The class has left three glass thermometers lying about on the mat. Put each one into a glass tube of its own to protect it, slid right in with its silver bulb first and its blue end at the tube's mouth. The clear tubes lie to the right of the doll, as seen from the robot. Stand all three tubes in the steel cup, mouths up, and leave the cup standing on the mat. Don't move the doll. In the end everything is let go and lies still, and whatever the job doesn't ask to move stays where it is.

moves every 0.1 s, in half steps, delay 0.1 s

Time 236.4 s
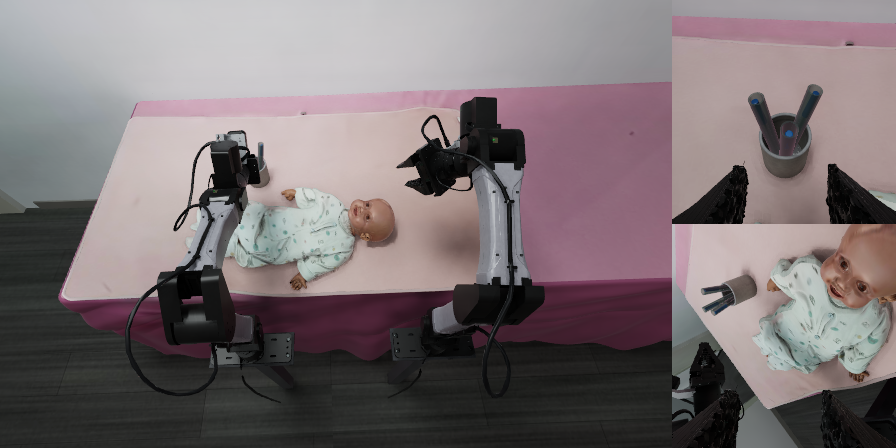C559 R537653372443573538544566439042 L439678405491549587600500510041

hold
hold
hold
hold
hold
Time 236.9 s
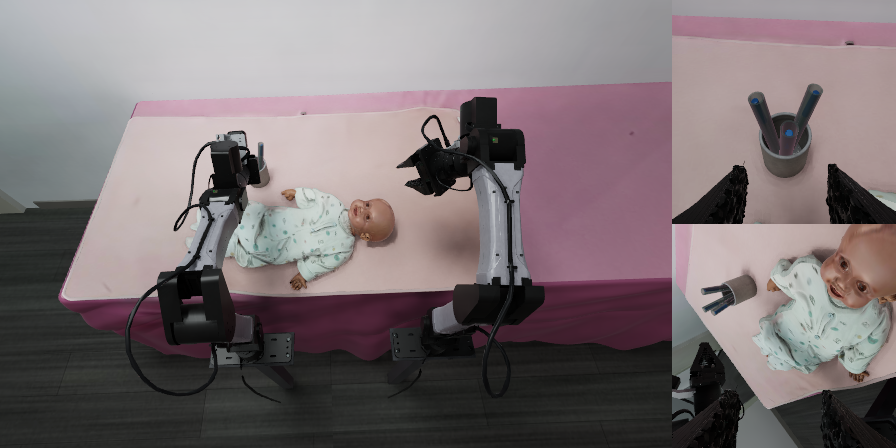C559 R537653372443573538544566439042 L439678405491549587600500510041

hold
L500496502
hold
hold
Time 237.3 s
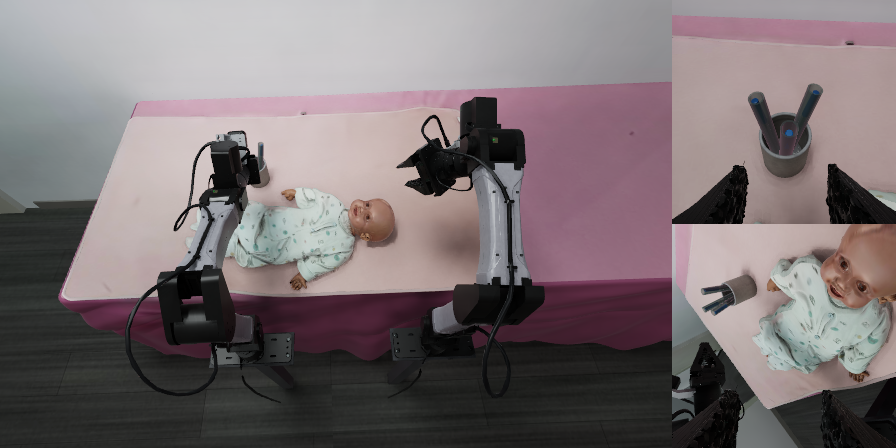C559 R537653372443573538544566439042 L439678405491549587600500510041

done
